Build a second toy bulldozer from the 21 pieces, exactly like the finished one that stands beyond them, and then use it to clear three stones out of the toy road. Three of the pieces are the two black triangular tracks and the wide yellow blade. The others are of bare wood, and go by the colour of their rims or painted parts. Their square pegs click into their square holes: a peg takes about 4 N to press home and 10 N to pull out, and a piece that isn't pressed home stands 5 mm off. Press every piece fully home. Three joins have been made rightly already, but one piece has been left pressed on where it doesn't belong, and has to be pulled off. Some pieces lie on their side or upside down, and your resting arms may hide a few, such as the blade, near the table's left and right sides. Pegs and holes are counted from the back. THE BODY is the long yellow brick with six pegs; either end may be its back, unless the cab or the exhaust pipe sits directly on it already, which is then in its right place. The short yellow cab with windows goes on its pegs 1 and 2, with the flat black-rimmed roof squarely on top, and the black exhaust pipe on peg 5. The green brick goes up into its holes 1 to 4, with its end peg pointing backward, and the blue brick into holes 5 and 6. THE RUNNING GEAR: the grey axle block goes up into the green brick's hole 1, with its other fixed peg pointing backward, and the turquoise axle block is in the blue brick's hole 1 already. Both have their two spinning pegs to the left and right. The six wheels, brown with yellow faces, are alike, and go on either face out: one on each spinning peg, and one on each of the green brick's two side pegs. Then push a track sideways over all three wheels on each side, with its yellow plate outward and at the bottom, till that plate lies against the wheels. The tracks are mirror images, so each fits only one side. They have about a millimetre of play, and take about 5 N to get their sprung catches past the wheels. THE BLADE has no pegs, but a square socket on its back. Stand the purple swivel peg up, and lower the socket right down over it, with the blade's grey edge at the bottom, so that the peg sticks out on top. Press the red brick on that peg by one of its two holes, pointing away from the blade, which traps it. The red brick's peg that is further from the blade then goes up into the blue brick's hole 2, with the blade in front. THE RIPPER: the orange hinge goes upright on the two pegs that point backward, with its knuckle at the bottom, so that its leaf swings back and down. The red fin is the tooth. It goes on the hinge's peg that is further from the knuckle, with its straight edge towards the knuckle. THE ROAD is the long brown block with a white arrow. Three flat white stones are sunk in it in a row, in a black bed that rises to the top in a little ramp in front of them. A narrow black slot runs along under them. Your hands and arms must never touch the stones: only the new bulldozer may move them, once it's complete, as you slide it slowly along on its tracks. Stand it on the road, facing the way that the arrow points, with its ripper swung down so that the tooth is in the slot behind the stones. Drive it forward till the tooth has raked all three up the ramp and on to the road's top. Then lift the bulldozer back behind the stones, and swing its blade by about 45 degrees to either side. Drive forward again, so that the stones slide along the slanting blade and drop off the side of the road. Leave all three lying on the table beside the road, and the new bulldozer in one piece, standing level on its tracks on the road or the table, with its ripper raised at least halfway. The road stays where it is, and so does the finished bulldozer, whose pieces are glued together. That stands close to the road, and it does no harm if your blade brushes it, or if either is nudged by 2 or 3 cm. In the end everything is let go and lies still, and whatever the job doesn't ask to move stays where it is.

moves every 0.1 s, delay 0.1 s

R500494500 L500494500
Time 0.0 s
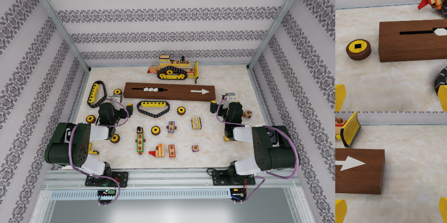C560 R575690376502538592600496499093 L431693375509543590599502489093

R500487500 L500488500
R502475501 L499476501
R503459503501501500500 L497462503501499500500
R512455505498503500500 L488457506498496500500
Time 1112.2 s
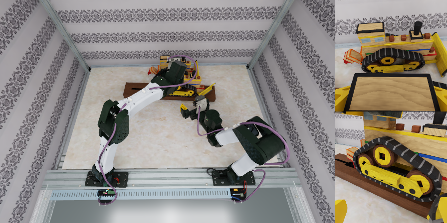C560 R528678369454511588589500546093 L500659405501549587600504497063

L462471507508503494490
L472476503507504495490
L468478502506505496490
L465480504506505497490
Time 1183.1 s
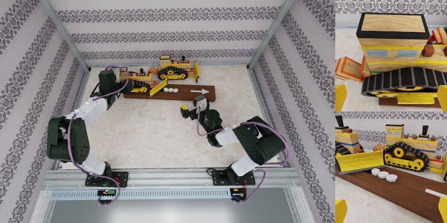C560 R528678369454511588589500546093 L432670397503553585600497499092

L498463516514499502500
L498464516514499502500
L498464516514499502500
L497464516513499502500
L497464516513499502500
L498464516513499502500
L498465515513499502500
L498466515513499502500
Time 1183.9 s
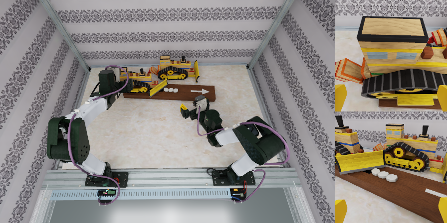C560 R528678369454511588589500546093 L432669397503553585600497499092

L497466515513499502500
L497466515513499502500
L497466515513499502500
L498466515513499502500
L498466515513499502500
L498468514512499502500
L498471512511499502500
L498473511510499502500
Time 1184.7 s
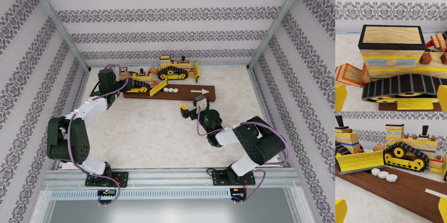C560 R528678369454511588589500546093 L432667398503551586600497498092

L497473511510499502500
L497473511510498502500
L497473511510498502500
L498473511510499502500
L498473511510499501500
L498473511510499501500
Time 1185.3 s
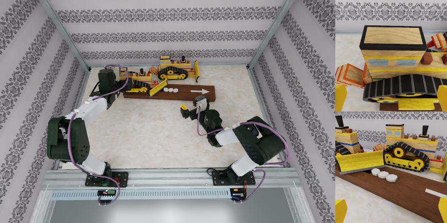C560 R528678369454511588589500546093 L432667398502551586600498499092

L498470515512499502500
L499468520513499502500
L499465524515498502500
L498463526516498503500
L498464524516498503500
L499464523516498503500
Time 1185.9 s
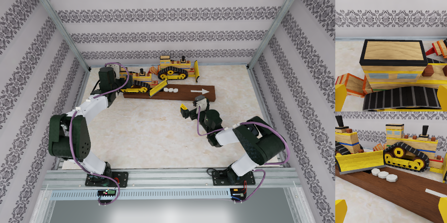C560 R528678369454511588589500546093 L432665402501547588600499499092

L499465520515498502500
L500466518514499502500
L500468514512499502500
L500470512511499502500
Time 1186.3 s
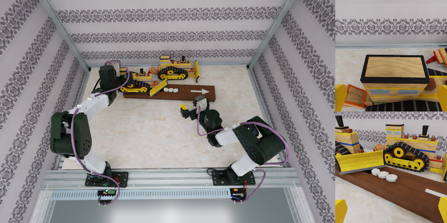C560 R528678369454511588589500546093 L432663405500543590600500500092

L500472510511499502500
L500474510510499502500
L500474510510499501500
L500475509510499501500
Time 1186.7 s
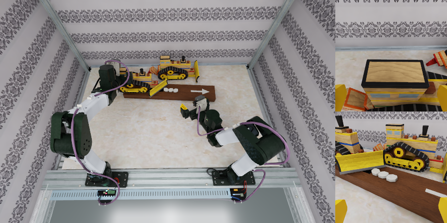C560 R528678369454511588589500546093 L432662406500542591600500500092

L501475509510499501500
L501475509510499501500
L500475509509499501500
L500476509509499501500
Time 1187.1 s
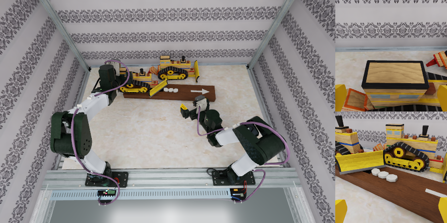C560 R528678369454511588589500546093 L432662406500542591600500500092

L501476509509499501500
L501476509509499501500
L501476509509499501500
L501476509509499501500
L500476509509499501500
L500478507508499501500
L500483505506500501500
L500489503504500501500
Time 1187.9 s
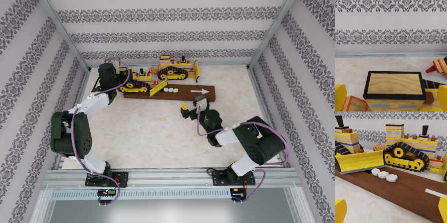C560 R528678369454511588589500546093 L432659407499538593600501501092

L500490503504500501500
L500490503504500501500
L500490503504500501500
L500490502504500501500
L500491502503500500500
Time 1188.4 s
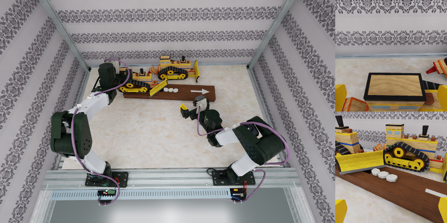C560 R528678369454511588589500546093 L432658407499537593600501500092

L500491502503500500500
L500491502503500500500
L500491502503500500500
L500491502503500500500
L501496502502500500500
L501500503500500500500
L501505503499500500500
L501509503498500499500
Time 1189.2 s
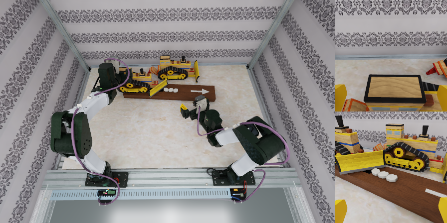C560 R528678369454511588589500546093 L432658408499536593600501500092

L501512501497501499500
L502511501497501499500
L502511501496501499500
L502510500496501499500
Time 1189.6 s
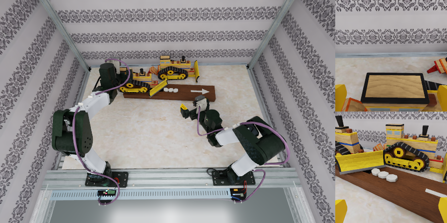C560 R528678369454511588589500546093 L432661409499538592600501500092

L502510500496501499500
L502510499496501498500
L502509499496501499500
L501509498497501499500
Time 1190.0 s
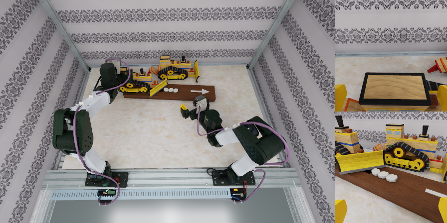C560 R528678369454511588589500546093 L432661409499539592600502500092

L501508498497501499500
L501507498497501499500
L501508498497501499500
L501508498497501499500
L501508498497501499500
L501508498497501499500
L501508498497501499500
L501507498497501499500
L501506498497500499500
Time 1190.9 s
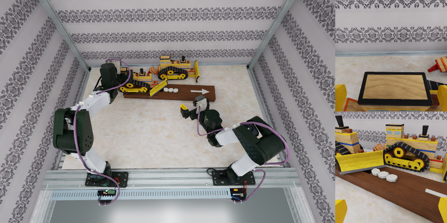C560 R528678369454511588589500546093 L432662409499539592600502500092

L501506497
L501505498
L501504498
L501504498
L501504498
L501504498
L501504498
L501503498
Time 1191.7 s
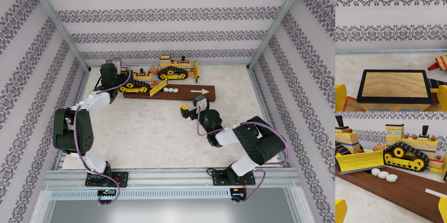C560 R528678369454511588589500546093 L432663409499540592600501500092

L501503499
L501503499
L501502499
L501502499
L501502499
L501502499
L501502499
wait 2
L502502502499501498500
L504502504499501498500
L504499510501502498500
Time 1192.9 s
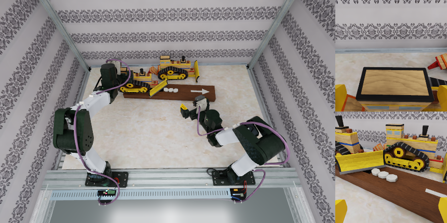C560 R528678369454511588589500546093 L432664409499542591600500500092

L503496513503502498500
L503494513505501499500
L502493509505501499500
L501490507505501499500
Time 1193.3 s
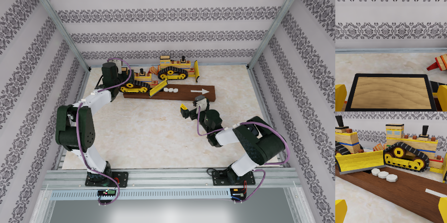C560 R528678369454511588589500546093 L433666412501543590600500500092

L501490505504501499500
L501492503503500499500
L500496502
L500500500501500499500
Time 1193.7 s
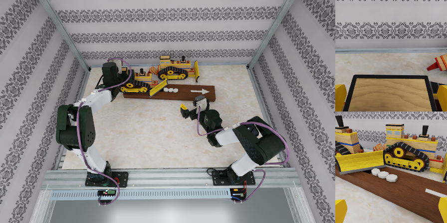C560 R528678369454511588589500546093 L433665412501542591600499499092

L500503499499500500500
L499504499
L499504499
L500504499
L500504499
L500504499
L500504499
L499504499
L499504499
L500503499
L500503499
L499503499
L499503499
L500503499
L500503499
L499503499
L499503499
L499503499
L500503499
L500503499
L500503499
L499503499
L499502499
L500502499
L500502499
L500502499
L500502499
L499502499499500500460
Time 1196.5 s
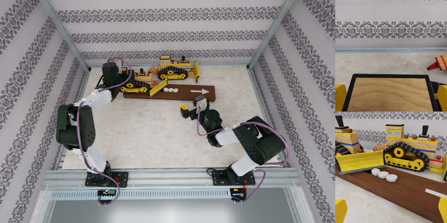C560 R528678369454511588589500546093 L433666412501543590600499500092

L500502499499500500460
L500502499499500500460
L500502499499501500460
L500502499499501500460
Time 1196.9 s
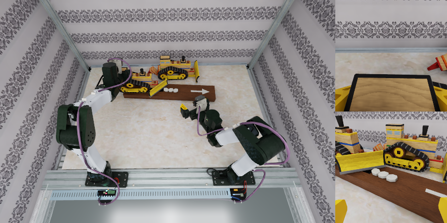C560 R528678369454511588589500546093 L433666412500543590600499500063

L500502498499501500460
L500502499
L500502499
L501502499
L500502499
L500502499
L501502498
L500502499
L500502499
L500502499
L500502499
L501502499
L500502499
L501502499
L501502498
L501502499
L500502499
L500502499
L501502499
L501502499
L501502499
L501502499
L501502499
L501502499
L501502499
L501502499
L506503497498501498490
L511505495497501496490
L517506493496502495490
L524507491496504494490
L532507490496505493490
L539507488495506492490
L543507487495506492490
L546507486495507492490
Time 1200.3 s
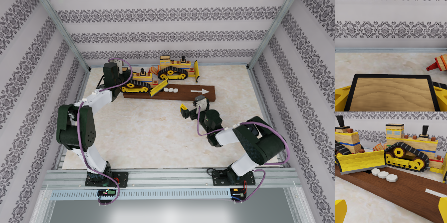C560 R528678369454511588589500546093 L435666412500543590600499500063

L545507486495507492490
L543507486495507493490
L541507487495507493490
L541507487495507493490
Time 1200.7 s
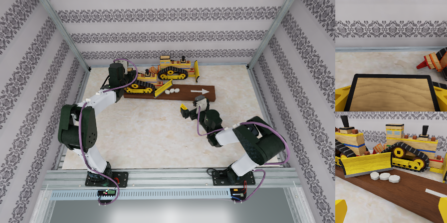C560 R528678369454511588589500546093 L441666411502543590600499498063

L542508487495507493490
L543509488494507493490
L544509489494507493490
L543508490495506493490
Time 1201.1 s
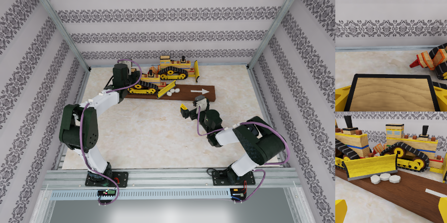C560 R528678369454511588589500546093 L446666410503543590600499497063

L542508490495505493490
L541508492495505493490
L541508493496505492490
L540507494496504492490
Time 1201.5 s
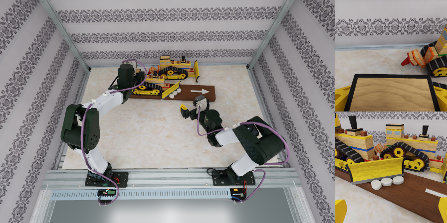C560 R528678369454511588589500546093 L453666409504544590600499496063

L540507494496504492490
L540507494496504492490
L540506494497504492490
L540506494497504492490
